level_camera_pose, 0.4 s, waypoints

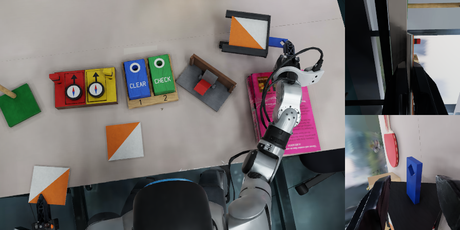R 309 834 377, 15 42 90, -8 91 -41, 47. L -360 919 -20, -21 0 98, 0 -100 0, 3. Camera 921, 0 97 23, 100 0 0
R577709344515542590492591459047 L410730245479500598500400500003

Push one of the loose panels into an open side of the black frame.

R578712352514542590497591458048 L410730245480500598500400500000
